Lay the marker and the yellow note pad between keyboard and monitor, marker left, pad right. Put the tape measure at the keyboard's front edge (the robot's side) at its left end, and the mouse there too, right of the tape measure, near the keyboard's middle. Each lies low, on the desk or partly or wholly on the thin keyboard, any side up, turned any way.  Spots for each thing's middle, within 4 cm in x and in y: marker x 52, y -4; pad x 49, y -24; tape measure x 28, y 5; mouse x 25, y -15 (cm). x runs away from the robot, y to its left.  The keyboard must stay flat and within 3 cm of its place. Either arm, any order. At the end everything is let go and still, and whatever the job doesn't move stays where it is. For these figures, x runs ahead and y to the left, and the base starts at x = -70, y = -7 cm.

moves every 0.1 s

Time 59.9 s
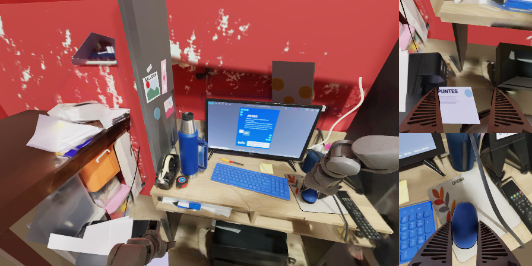C532 R623655369523591534583500444042e631531274 L452718345501588547600500497119e439609231 E500533

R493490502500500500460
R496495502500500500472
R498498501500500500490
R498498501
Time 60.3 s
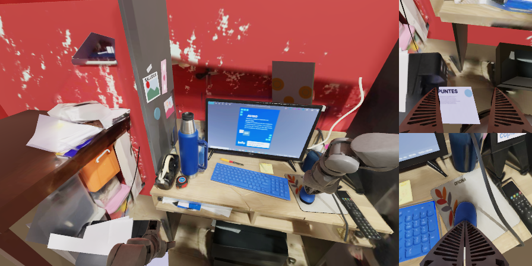C532 R622654369523591533583499444000e631530274 L452718345501588547600500497119e439609231 E500533

R500500500
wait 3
R500500500500500500540
R500499501500500500540
R499499501500500500540
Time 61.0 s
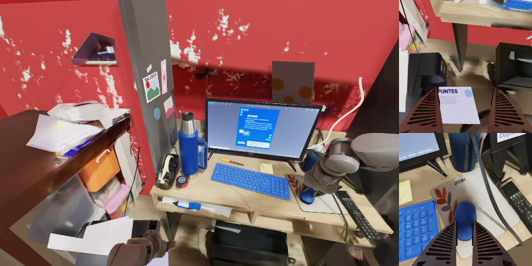C532 R622654369523591533583499444039e631530274 L452718345501588547600500497119e439609231 E500533

R499500501500500500540
R499500500500500500536
R500500500500500500519
R500500500500500500505
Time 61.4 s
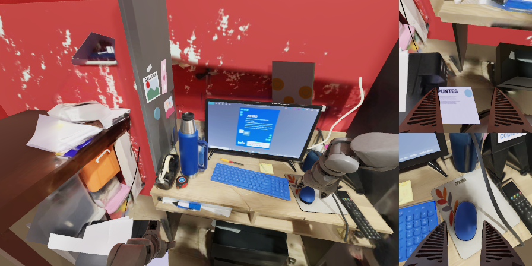C532 R621654369523591534583499444078e631530274 L452718345501588547600500497119e439609231 E500533

hold
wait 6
R501505502498501502500
R502508503496501503500
R503510503495501503500
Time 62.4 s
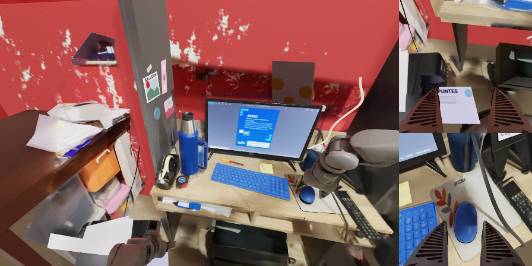C532 R622655370521593531582500443078e630530276 L452718345501588547600500497119e439609231 E500533

R502510500495501503500
R501509500496500502500
R501509500496500502500
R500509501496501503500
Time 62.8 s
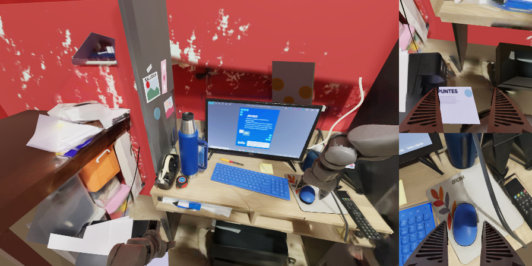C532 R623657371518595526581500442078e628530281 L452718345501588547600500497119e439609231 E500533

R501508501496501503500
R500508500497500502500
R500507500497500501500
R499507499
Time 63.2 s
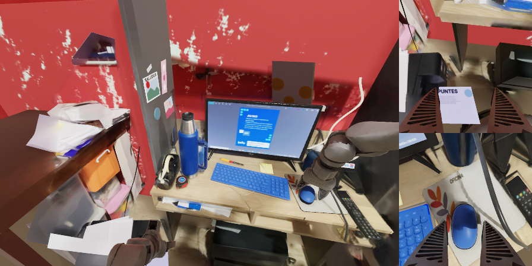C532 R624659372517596522581500441078e626531284 L452718345501588547600500497119e439609231 E500533

R498506500
R498506499
R498505500e501507498
R498505499e501508498
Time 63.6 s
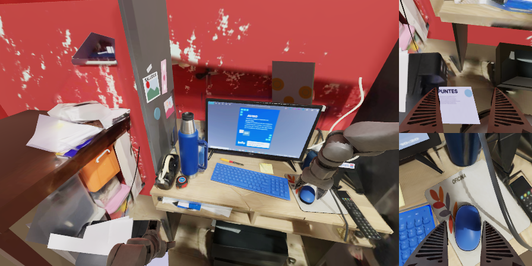C532 R623660373516596522581501441078e626532285 L452718345501588547600500497119e439609231 E500533

R503507495
R502504497499500500460
R501502499500499500460
R500502499500499500460
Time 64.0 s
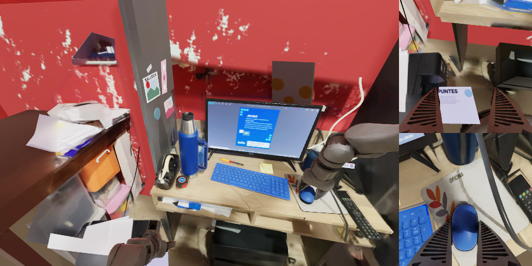C532 R624661372516596522580500441058e626533284 L452718345501588547600500497119e439609231 E500533

R499502499500499500460
R498502499500500500460
R499502499500500500460
R500497499
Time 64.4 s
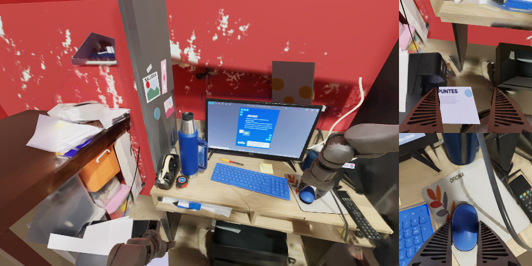C532 R624661372516596522581500441058e626533284 L452718345501588547600500497119e439609231 E500533

R500491499
R500492499
R501496501
hold
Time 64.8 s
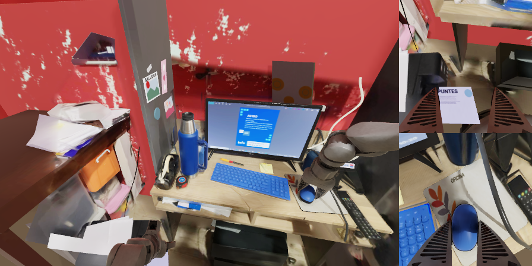C532 R623659372516596522581500441058e627532283 L452718345501588547600500497119e439609231 E500533

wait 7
R496496500
R491492499
R489489500
R489489501
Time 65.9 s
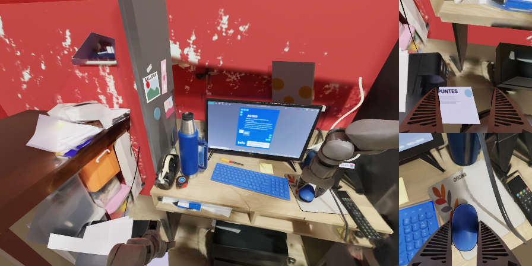C532 R621657371516596522581499441058e627531282 L452718345501588547600500497119e439609231 E500533

R493493501
R497498501
hold
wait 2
R483501501500495500490e498499504
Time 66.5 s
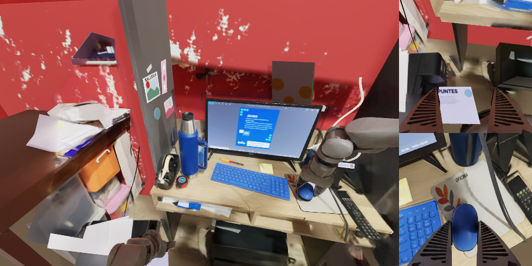C532 R619655371516596522581500442058e627530283 L452718345501588547600500497119e439609231 E500533

R442502500499480500490e493495512
R399502495500464499490e488491521
R373502481500455501490e484488526
R380500470500458502490e484489524
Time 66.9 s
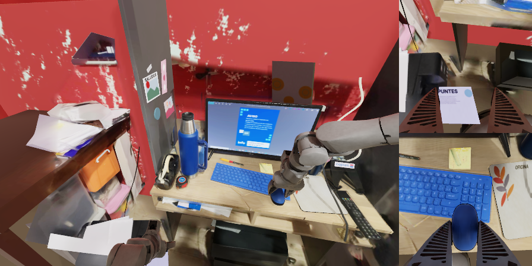C532 R580656366504596527599499486058e623527289 L452718345501588547600500497119e439609231 E500533

R420499472499472501490e488493517
R464499486499487500490e494497509
R491501497500496500490
R498502499
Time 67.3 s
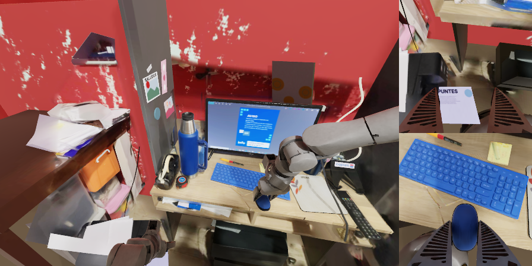C532 R566655362499596527600500503058e620525293 L452718345501588547600500497119e439609231 E500533

R498502498
R498502499
R499502499
hold
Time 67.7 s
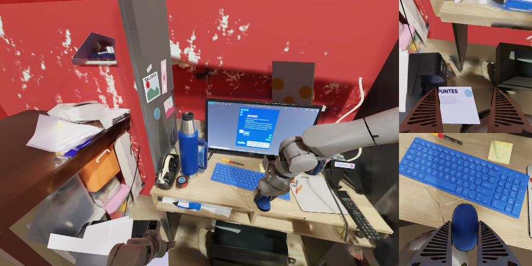C532 R566656361499596527600500504058e620526293 L452718345501588547600500497119e439609231 E500533

hold
hold
R497505502
R496511504
R499510504
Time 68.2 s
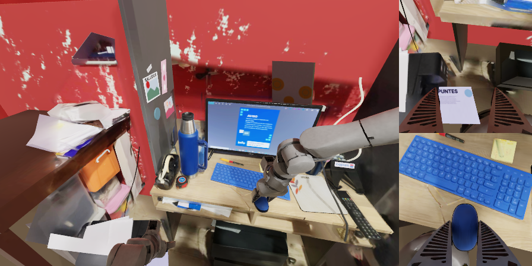C532 R565658361499596527600500504058e619527294 L452718345501588547600500497119e439609231 E500533

R501508503
R501508504
R501509504
R501509504
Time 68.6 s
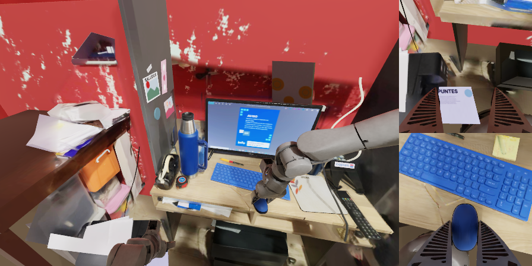C532 R565661362499596526600500504058e618528295 L452718345501588547600500497119e439609231 E500533

R501505503501500500518
R501501502501500500518
R501501500500500500517
hold
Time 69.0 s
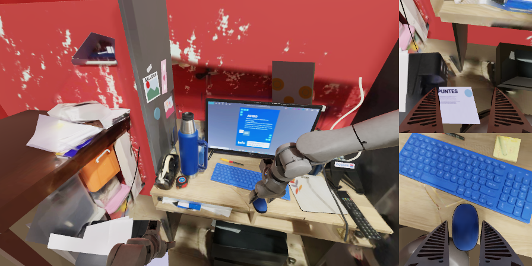C532 R565662363498596527600500505073e618529295 L452718345501588547600500497119e439609231 E500533

hold
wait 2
R501495499
R501489498
R500484499
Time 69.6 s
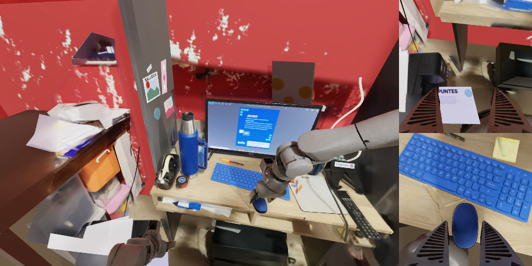C532 R565660363498596527600500505074e619528295 L452718345501588547600500497119e439609231 E500533

R500483499
R500483498
R501484498
R501487498
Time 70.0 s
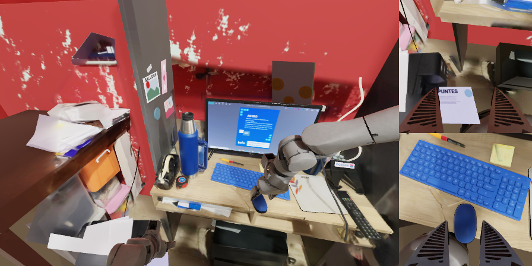C532 R565655362498596527600500505074e620525293 L452718345501588547600500497119e439609231 E500533

R501490497
R500491496
R500491497
R500494498
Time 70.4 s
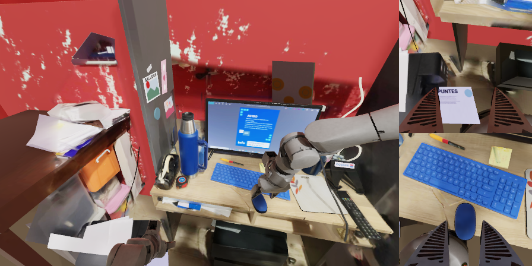C532 R565651361498596528600500505074e621524292 L452718345501588547600500497119e439609231 E500533

R501497499
R501499498
hold
hold
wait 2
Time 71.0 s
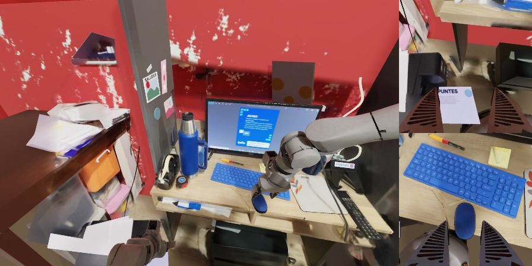C532 R565651361499596527600500505074e621524292 L452718345501588547600500497119e439609231 E500533

hold
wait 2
R496500506501498499500e496501506
R484501523503493497500e486504519
R462503543506485495500e470511535
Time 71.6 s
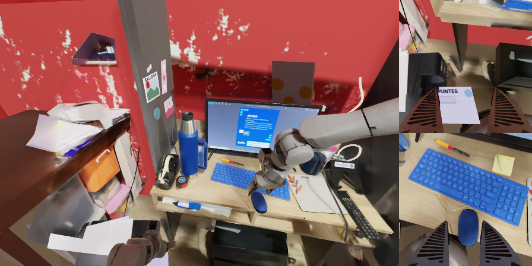C532 R560649368499595531599497511074e616525296 L452718345501588547600500497119e439609231 E500533

R434508549508479495500e456521545
R400513542508476498500e443532546
R373516527507475502500e434541542
R360516506505477505500e430547531
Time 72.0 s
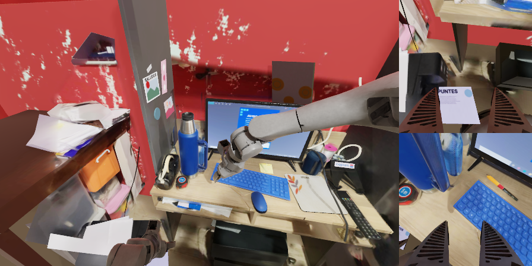C532 R519649386488590542591493541074e595536312 L452718345501588547600500497119e439609231 E500533

R365514489502481507500e434546520
R389512480500486507500e445540510
R430509481499492505500e466527503
R469507488499496503500e486513500
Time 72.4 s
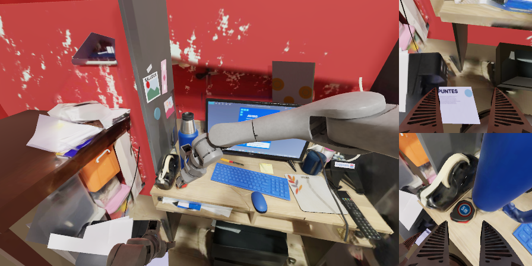C532 R482651382474588540583500555074e577548317 L452718345501588547600500497119e439609231 E500533

R492505497
R498502501
R499502500
R499502500
R499502500
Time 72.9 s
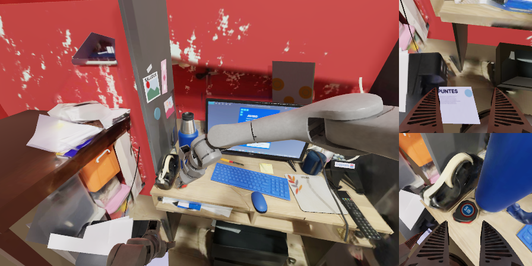C532 R481652381473588540583500556074e576549317 L452718345501588547600500497119e439609231 E500533

R499502500
hold
hold
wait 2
R497503503499505499500
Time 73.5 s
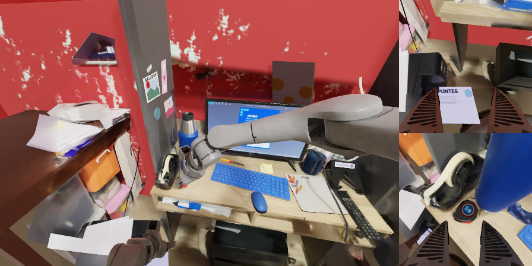C532 R481653382474588540584500555074e575549317 L452718345501588547600500497119e439609231 E500533

R495506505499508499500
R492507503498509499500
R493507502498508499500
R494505501498506499500
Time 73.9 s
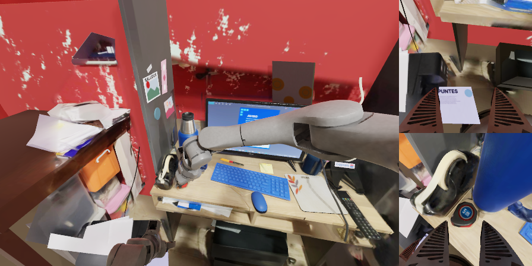C532 R479655384480589541589499545074e569552317 L452718345501588547600500497119e439609231 E500533

R496505500499503500500
R497505501
R498506502e495496502
R498506502e494495502
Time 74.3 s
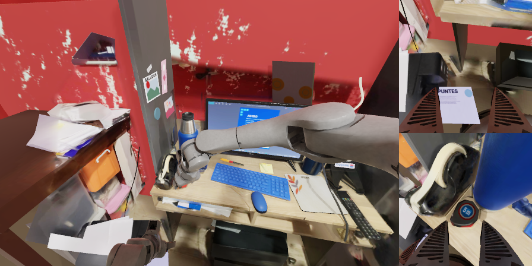C532 R478659384481589541590499544074e567553317 L452718345501588547600500497119e439609231 E500533

R496500504
R497500504
R499502502
R499503501
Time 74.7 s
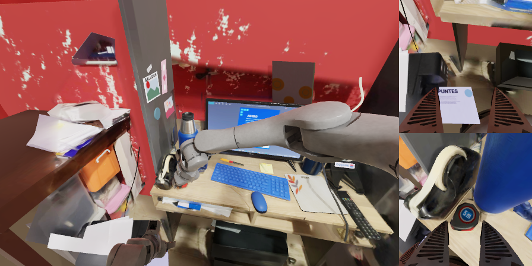C532 R478659385481589541590499544074e565553317 L452718345501588547600500497119e439609231 E500533

R499503500
R499504500
R499504500
R500504500
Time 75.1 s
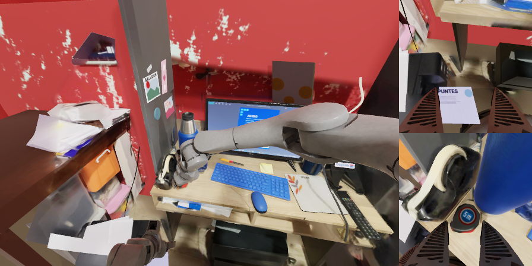C532 R477660386480589541590500543074e564553317 L452718345501588547600500497119e439609231 E500533

R500504499
R500503499
R500503499
R500504499
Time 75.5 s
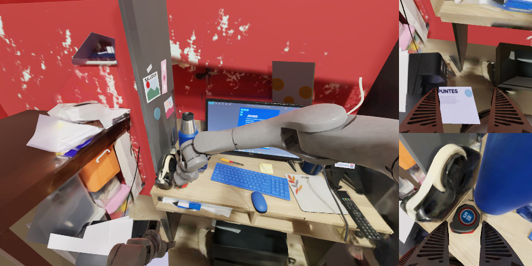C532 R477660386480589541590500543074e564554317 L452718345501588547600500497119e439609231 E500533

R500505499
R500504499
R500503499
R500503499
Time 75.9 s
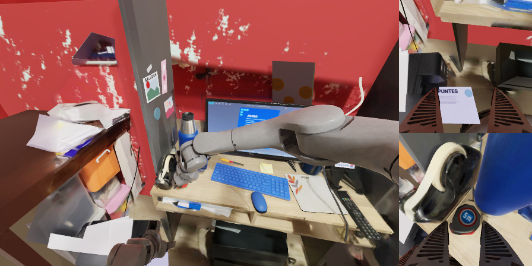C532 R477661387480589541590500543074e563554317 L452718345501588547600500497119e439609231 E500533

R500503499
R500503498499499499460
R500502498499499499460
R501502498499500500460
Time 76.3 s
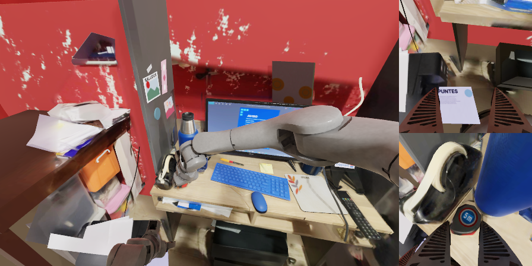C532 R476662387480589541590500544066e562554317 L452718345501588547600500497119e439609231 E500533

R501502497499500500460
R501502497500500499460
R501502497
R501502497
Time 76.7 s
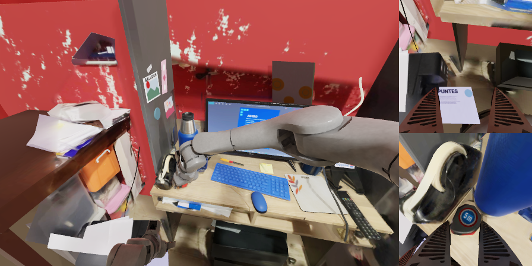C532 R477662387481589541590499543066e562554317 L452718345501588547600500497119e439609231 E500533

R501502498
R500502498
R500502498
R501501498
R501501498
R500502499
R500502499
R501501499
R501501499
R501502499
R501501499
R504498495
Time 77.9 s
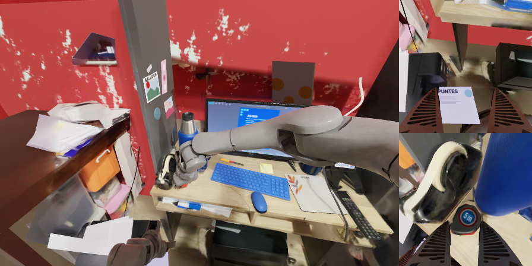C532 R477662387481589541590499544066e563554317 L452718345501588547600500497119e439609231 E500533

R507495491
R508492490
R500500500 B500500500
R500500500
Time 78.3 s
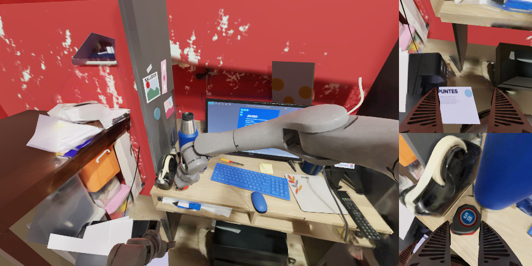C532 R478662384481589541590499544066e565554317 L452718345501588547600500497119e439609231 E500533

hold
R500499498
R498502504
R498501505
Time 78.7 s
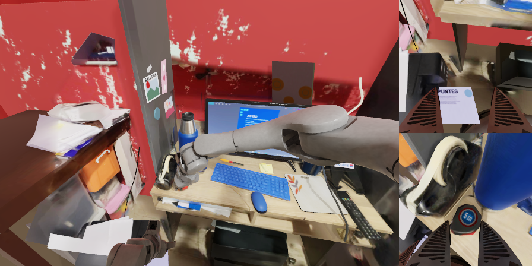C532 R478662384481589541590499544066e565554317 L452718345501588547600500497119e439609231 E500533

R499501503
R498502504e495501500
R499501503
R499502504e495501500
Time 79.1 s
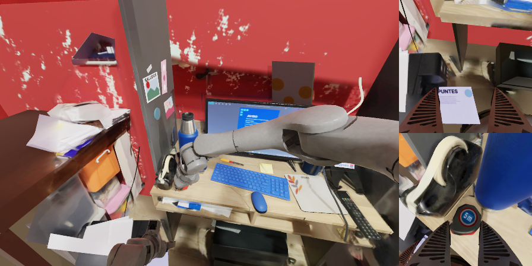C532 R478662384481589541590499544066e565554317 L452718345501588547600500497119e439609231 E500533

R499501503
R499502503
R499501503
R500501502
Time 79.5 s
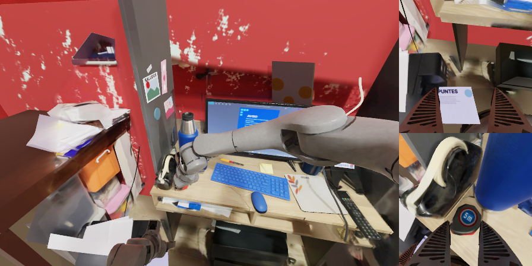C532 R477662384481589541590499543066e564554317 L452718345501588547600500497119e439609231 E500533

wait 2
R500497501
R500494501
R502489499
R503484499
R501483503
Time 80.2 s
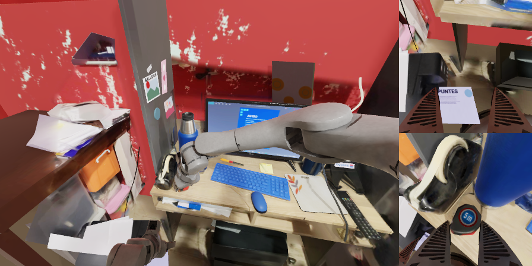C532 R479660382482590540590499544066e566553317 L452718345501588547600500497119e439609231 E500533

R499488506
R498492506e498492503
R497493506e497493503
R495492507
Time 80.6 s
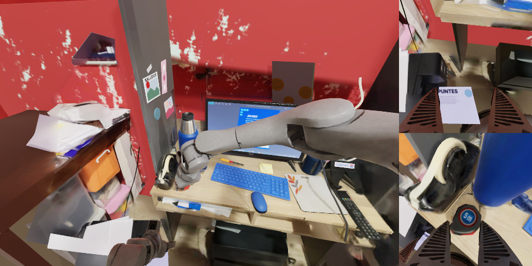C532 R479659382482590540590498544066e567551318 L452718345501588547600500497119e439609231 E500533

R495493506
R496493506
R497494505
R497497503
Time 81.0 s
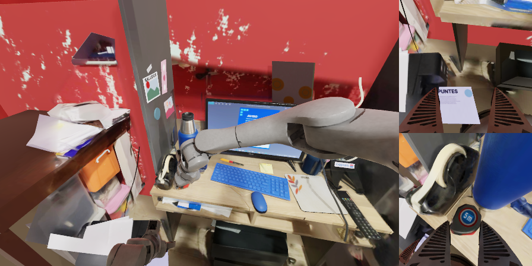C532 R479658383482589541590499544066e567550318 L452718345501588547600500497119e439609231 E500533

R498499501
hold
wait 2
R502500500500499499490e501496502
R507499498501497499490e507485504
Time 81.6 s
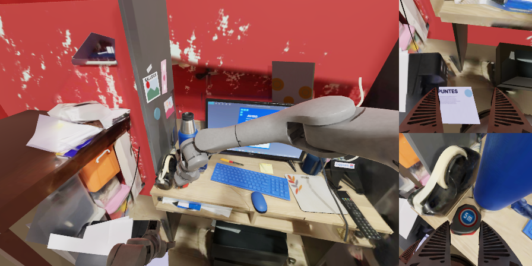C532 R479657383481589541589499545066e568548318 L452718345501588547600500497119e439609231 E500533

R517500494502495500490e517472505
R530498491502495500490e525460505
R545496490501497500490e529451503
R556494489e530446499
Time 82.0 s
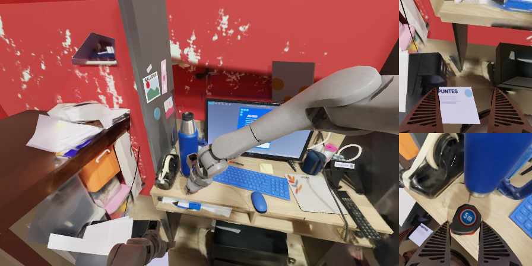C532 R494660376479589540587498550066e577534319 L452718345501588547600500497119e439609231 E500533

R562491489500502501490e530446494
R560488489500504501490e527451491
R548487492500505501490e521461490
R530490495500504501490e513475493
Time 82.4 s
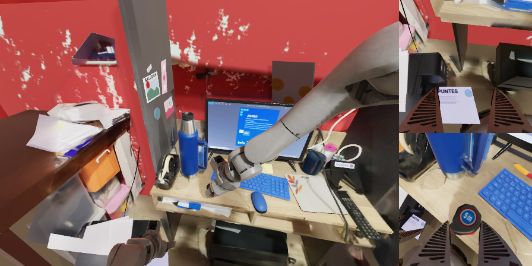C532 R515657371481590540589499545066e586517316 L452718345501588547600500497119e439609231 E500533

R512494499e506489496
R504498500
R503501500
R502502499
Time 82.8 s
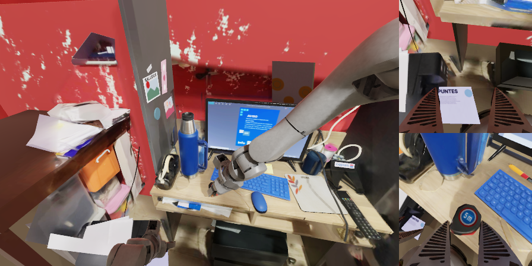C532 R517655371480589540590500544066e587515315 L452718345501588547600500497119e439609231 E500533

R503502499
R503502499
R502502499
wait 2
R500507501
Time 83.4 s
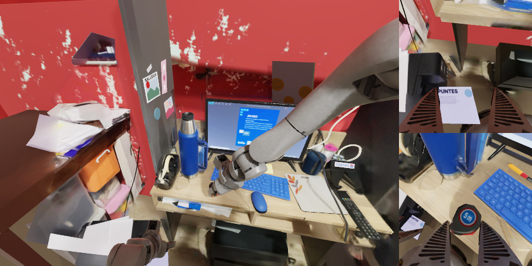C532 R517656371481589540590500544066e587515315 L452718345501588547600500497119e439609231 E500533

R499511503
R499514504
R499511502
R498509502
